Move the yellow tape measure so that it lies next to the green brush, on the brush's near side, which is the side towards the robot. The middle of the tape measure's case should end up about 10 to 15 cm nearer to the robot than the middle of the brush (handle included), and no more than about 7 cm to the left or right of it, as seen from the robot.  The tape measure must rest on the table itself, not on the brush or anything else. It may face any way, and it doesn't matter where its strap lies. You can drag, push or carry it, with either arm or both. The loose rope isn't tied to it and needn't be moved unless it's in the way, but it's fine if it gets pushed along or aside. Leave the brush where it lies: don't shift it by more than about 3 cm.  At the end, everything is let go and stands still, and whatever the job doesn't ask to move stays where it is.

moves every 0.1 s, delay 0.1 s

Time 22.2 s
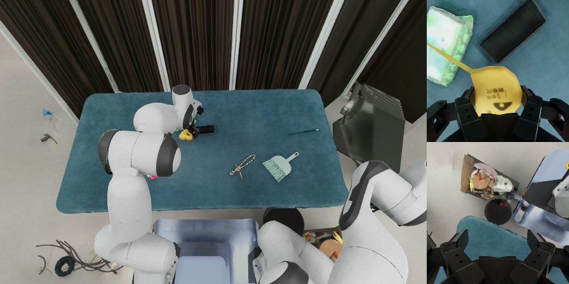C561 R634728306497600498410496456085e544644233 L470785419500600497581498441062e452653327

L531485473503508499490
L532485472503508499490
L533485471503509499490
L538485470503509499490
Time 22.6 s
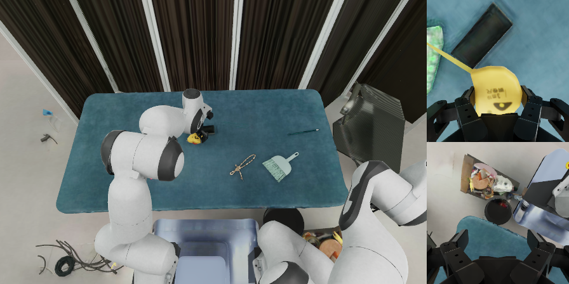C561 R634728306497600498410496456085e544644233 L481785414500600497575498434062e455652324

L530485474503507499490
L532484473503508499490
L533485472503508499490
L537485470503509499490
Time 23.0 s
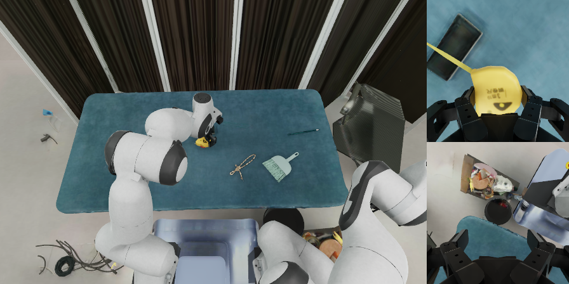C561 R634728306497600498410496456085e544644233 L492784408500600497569498428062e457651322

L529485474503507499490
L531485473503507499490
L532485473503508500490
L536485471503509499490
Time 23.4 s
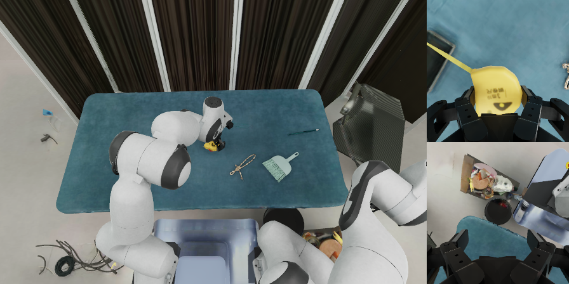C561 R634728306497600498410496456085e544644233 L503784403500600497563498423062e460651321

L528485474503507499490
L530486474502507499490
L531486474503508499490
L535486472503509499490
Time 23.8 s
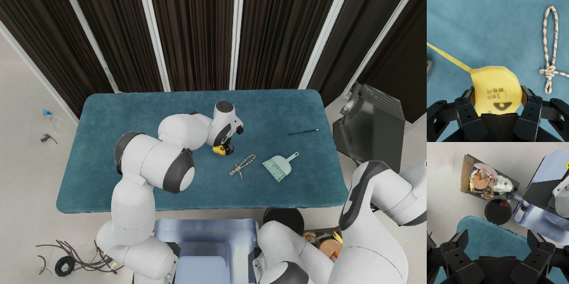C561 R634728306497600498410496456085e544644233 L513784397500600497556498417062e463651319

L528486476502507499490
L531486477502507499490
L532487477502508499490
L537487477503509499490
